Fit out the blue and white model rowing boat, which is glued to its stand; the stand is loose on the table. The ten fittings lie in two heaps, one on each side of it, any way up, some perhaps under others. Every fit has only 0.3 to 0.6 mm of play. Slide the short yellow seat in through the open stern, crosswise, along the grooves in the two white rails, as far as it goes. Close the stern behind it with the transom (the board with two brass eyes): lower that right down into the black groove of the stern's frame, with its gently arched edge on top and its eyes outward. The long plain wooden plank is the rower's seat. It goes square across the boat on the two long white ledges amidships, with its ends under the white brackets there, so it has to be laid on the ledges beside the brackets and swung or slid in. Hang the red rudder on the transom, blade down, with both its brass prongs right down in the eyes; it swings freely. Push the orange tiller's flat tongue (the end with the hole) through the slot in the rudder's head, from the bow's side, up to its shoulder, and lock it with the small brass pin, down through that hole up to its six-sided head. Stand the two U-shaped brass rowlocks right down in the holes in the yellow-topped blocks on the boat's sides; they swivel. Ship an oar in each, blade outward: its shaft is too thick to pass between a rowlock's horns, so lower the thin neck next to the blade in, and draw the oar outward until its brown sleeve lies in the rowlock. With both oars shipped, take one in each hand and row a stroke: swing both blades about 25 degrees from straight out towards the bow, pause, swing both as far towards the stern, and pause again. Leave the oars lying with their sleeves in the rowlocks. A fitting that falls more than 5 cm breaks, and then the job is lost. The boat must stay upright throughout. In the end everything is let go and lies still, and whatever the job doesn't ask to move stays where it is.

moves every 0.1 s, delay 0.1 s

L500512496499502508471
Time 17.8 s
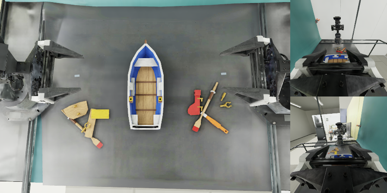C580 R538623289400492502501503600078 L454632291600504498498500400077

L500524492497503516471
L501530489496504521483
L502528486496504522500
L502525485496505521500
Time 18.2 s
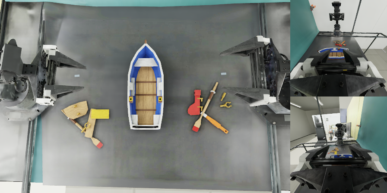C580 R538623289400492502501503600078 L453642289597524496497497400050

L501524486497504522500
L501523487497504522500
L501522487498503522500
L501521487498503521500
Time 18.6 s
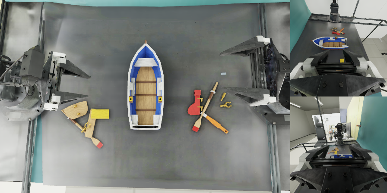C580 R538623289400492502501503600078 L452652286586551492495492400049

L502519487499503521500
L502518488499503521500
L502518487499503522500
L501518487499502522500
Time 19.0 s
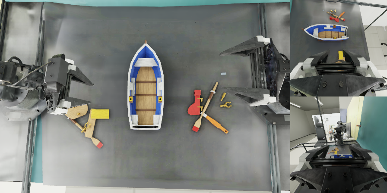C580 R538623289400492502501503600078 L452662283568573490496490401049

L501517488499502521500
L502516488500502521500
L502517488500502521500
L502516487500502521500
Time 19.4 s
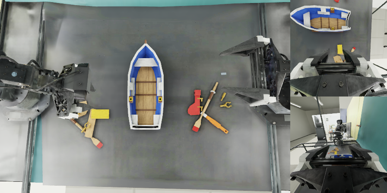C580 R538623289400492502501503600078 L451670280544589490498490401049

L501517488500501521500
L501517488501501521500
L501517488501501521500
L501517488502501521500
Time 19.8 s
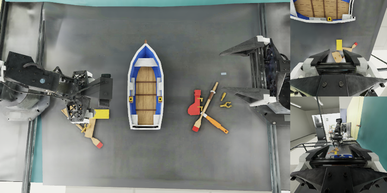C580 R538623289400492502501503600078 L450679277517598491500491400049

L501516488502501519500
L501510490501501513500
L501507492500501508500
L502506493500501504500
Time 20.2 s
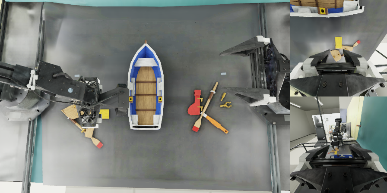C580 R538623289400492502501503600078 L450686275494600494501494400049

L502505494500501502500
L502503494500501501500
L503501494500501501500
L503501494
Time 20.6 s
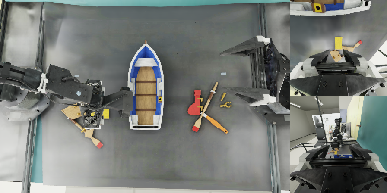C580 R538623289400492502501503600078 L449690275488599495501495400049

L503501494499501500500
L502500494499500500500
L502498494
L503494495
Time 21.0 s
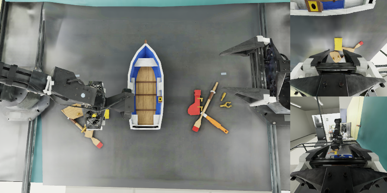C580 R538623289400492502501503600078 L449692274485599495501496400049

L504493495
L503493496
L503493496
L503493495
L503493496
L502494497
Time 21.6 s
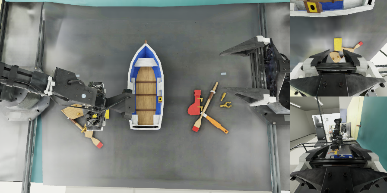C580 R538623289400492502501503600078 L450692274486599495501495400049

L501496499
L500497500
hold
hold
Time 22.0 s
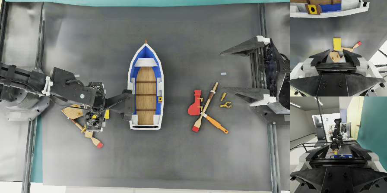C580 R538623289400492502501503600078 L450691273487599495501495400049

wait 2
L500504500
L500507499500500499500
L499508499
L497510499500500499500
L496512500
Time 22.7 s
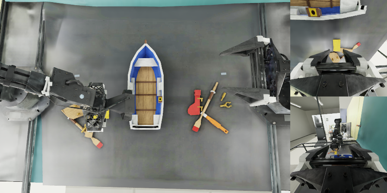C580 R538623289400492502501503600078 L451691273490599494501494400049

L496512500500499500500
L495512500
L495514500500500501500
L495513500
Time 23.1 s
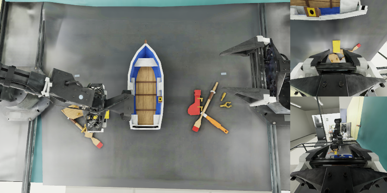C580 R538623289400492502501503600078 L451693272492600494502494400049

L495513501
L495514501
L495513500
L495511501
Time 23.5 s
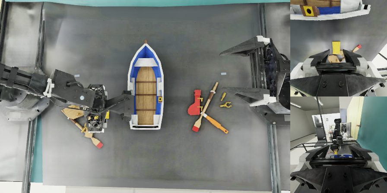C580 R538623289400492502501503600078 L451696272493600493502493400049

L494509501
L494507501
L494507501
L495506501
L495507501
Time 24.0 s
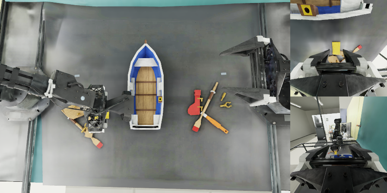C580 R538623289400492502501503600078 L451697272493600493502493400049

L496506501
L498503501
L498504500
L499507500
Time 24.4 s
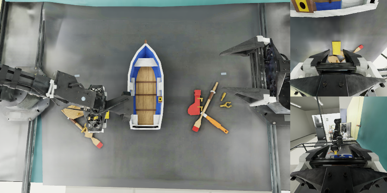C580 R538623289400492502501503600078 L450698272491599494502494400049

L500506500
L500505500
L500504499
L500505500
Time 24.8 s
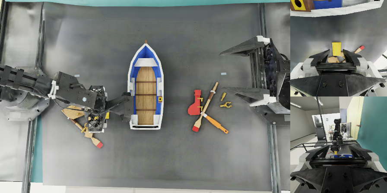C580 R538623289400492502501503600078 L450700272491599494502494400049

L500504500
L500503500
L499503500
L499503500
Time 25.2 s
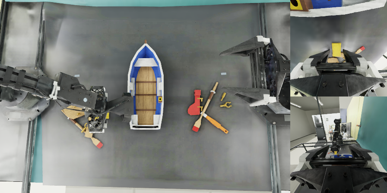C580 R538623289400492502501503600078 L450701272491599494502494400049

L499504500
L499503500
L500503499
L500502499
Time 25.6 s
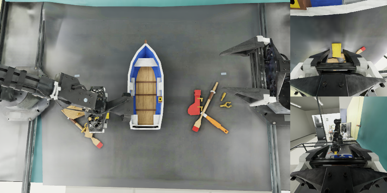C580 R538623289400492502501503600078 L450702272491599494502494400049

L500502499
L500502500
L500502500
L500503500
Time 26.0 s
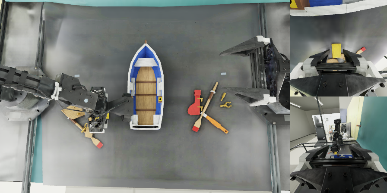C580 R538623289400492502501503600078 L450703272491599494502494400049

L500503500
L499503500
L500500500
L500500500
L500499500
L500498500
L500497500
L500497500
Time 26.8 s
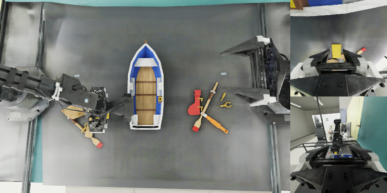C580 R538623289400492502501503600078 L450703272491599494501494400049

L501497500
L501497500
L502497499
L502497499500500499460
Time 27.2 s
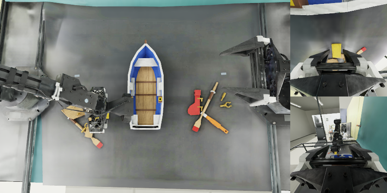C580 R538623289400492502501503600078 L449703272490599494501494400049

L502498499500500499460
L502498500500500499464
L502498500500500499469
L501498500500500499469
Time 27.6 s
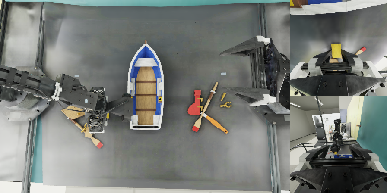C580 R538623289400492502501503600078 L449703272490599494501494400032

L501499500500500499469
L501497500
L500495500
L500490500
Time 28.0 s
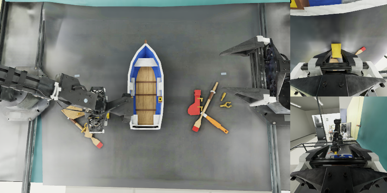C580 R538623289400492502501503600078 L450702272491599494501494400032

L501487500
L501482500
L502479500
L502485500
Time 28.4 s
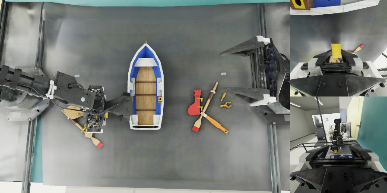C580 R538623289400492502501503600078 L449698272491599494501494400032

L502492499
L502497499
L502499500
L503499500
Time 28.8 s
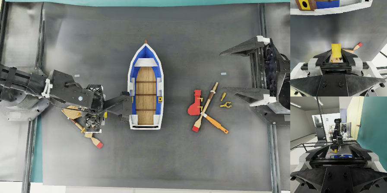C580 R538623289400492502501503600078 L449695272491599494501494400032

L503499500
hold
hold
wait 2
R494507505504502494460 L504487498
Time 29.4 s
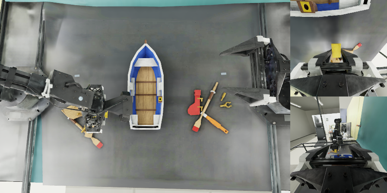C580 R538623289400492502501503600078 L450695272491599494501494400032

R489515509508504487460 L508473496500500498490
R486516512509504485460 L518468492500501496490
R486511513507504486461 L527471487500502494490
R487508512506504488473 L530475485500502494490
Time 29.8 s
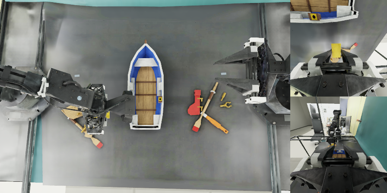C580 R535629291400507504503494600024 L454687270494600494501494400032

R487507512506503488491 L533482484500502495490
R487507512506502488500 L534488483501502496490
R488506512506501489500 L534490482501502497490
R488508512506500488500 L535498482
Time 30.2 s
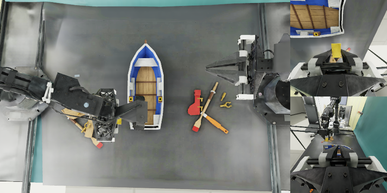C580 R531634294403523507504485599002 L466680265501600494499494400032

R487508513505499488500 L536505481502501500490
R487507513502499488500 L536509482
R487507513500498489500 L534514483503500501490
R487506512498498489500 L534518484
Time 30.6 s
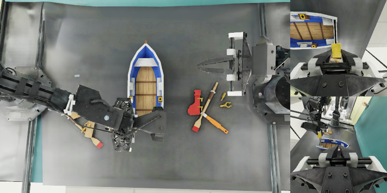C580 R527640297408539508497474597002 L478681258501600496499496400032

R486506512498498489500 L532521485503500501490
R484509513499496487500 L529524494
R481513515500493485500 L524528503
R479516517498490485500 L515519505
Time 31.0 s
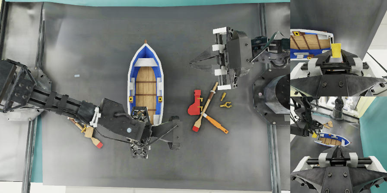C580 R523646301416555503487475596002 L488689254500600498499498400032

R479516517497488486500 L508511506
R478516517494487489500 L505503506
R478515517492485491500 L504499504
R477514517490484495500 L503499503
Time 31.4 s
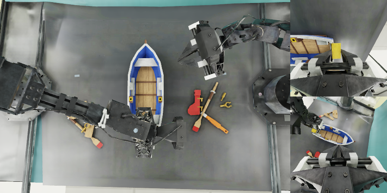C580 R516656306430570488466482592002 L491693255500600499499499400032

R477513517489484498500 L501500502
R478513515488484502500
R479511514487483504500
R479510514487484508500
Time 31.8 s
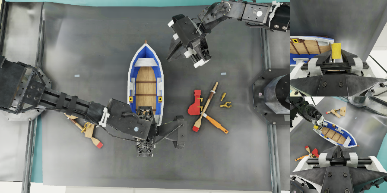C580 R509666311439571464446495584002 L491693255500600499499499400032

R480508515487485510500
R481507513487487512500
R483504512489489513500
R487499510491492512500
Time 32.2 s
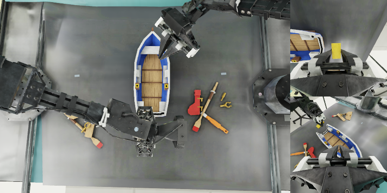C580 R503674315442559443431502572002 L491693255500600499499499400032

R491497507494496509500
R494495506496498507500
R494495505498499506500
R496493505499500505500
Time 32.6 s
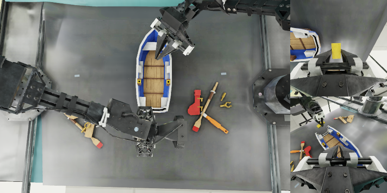C580 R501679317443551435426502567002 L491693255500600499499499400032

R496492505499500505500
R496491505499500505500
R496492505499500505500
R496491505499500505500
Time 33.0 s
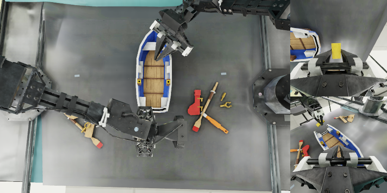C580 R501682317443549434425502566002 L491693255500600499499499400032

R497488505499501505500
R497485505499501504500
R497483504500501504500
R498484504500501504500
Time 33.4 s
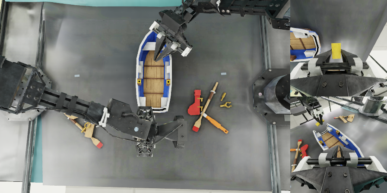C580 R500684317443548434425501566002 L491693255500600499499499400032

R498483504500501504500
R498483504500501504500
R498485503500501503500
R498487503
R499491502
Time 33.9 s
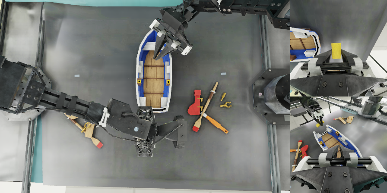C580 R500682318441547434425500566002 L491693255500600499499499400032

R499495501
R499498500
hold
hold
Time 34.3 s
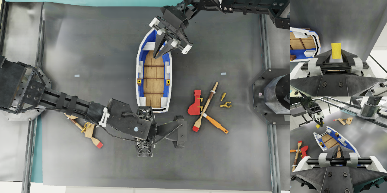C580 R500680318441546434425499567002 L491693255500600499499499400032

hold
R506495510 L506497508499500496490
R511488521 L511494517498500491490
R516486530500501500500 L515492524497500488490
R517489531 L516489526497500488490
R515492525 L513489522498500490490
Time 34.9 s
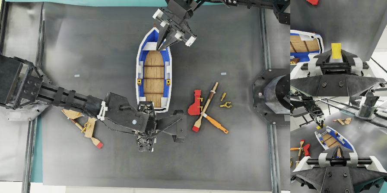C580 R503676325440546434426499567002 L494693260508600496498497400032

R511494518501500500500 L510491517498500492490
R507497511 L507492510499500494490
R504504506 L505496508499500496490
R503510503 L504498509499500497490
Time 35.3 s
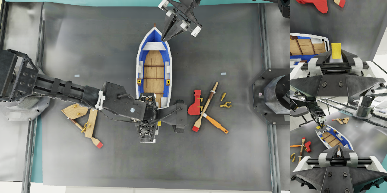C580 R506674331439546435426499568002 L497692265515599495497495400032

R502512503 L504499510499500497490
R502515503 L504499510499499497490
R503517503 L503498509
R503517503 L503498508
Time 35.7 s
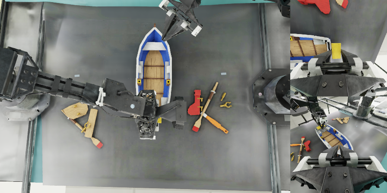C580 R507675332439546435426497567002 L497693267517598494497495400032

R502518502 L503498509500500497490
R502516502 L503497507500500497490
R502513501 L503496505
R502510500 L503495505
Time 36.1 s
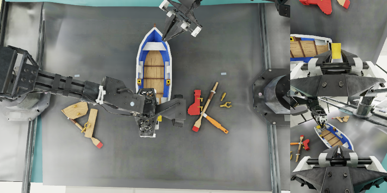C580 R507677333439546435426497567002 L498694269518598494496495400032

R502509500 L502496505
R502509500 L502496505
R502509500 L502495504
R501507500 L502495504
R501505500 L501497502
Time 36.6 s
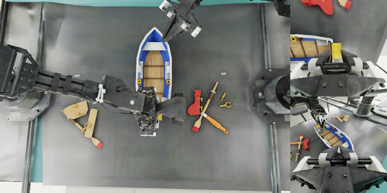C580 R507679333439546435426498567002 L498694270519598494497495400032

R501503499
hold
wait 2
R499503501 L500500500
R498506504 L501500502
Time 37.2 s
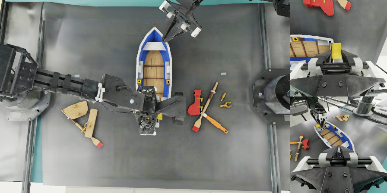C580 R507680333439546435426498567002 L498693270520598494497495400032

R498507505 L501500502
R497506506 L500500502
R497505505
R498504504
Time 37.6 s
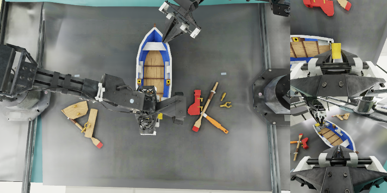C580 R507683334440546434426500567002 L498693270520598494496495400032

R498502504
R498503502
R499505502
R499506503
